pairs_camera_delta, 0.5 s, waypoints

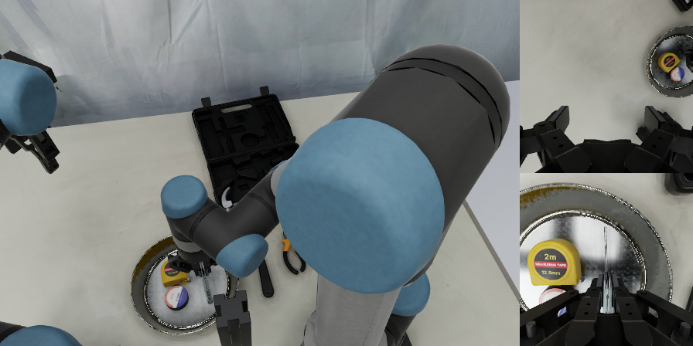R -126 212 892, 0 61 79, 96 -21 16, 8. L -394 -27 705, -1 63 78, 87 38 -30, 85. Camera 883, 1 -61 -80

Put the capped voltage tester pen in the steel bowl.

R: position x=-1 y=+9 z=+8 rotation rx=+0.1 ry=-0.2 rz=+0.2 grip=-8
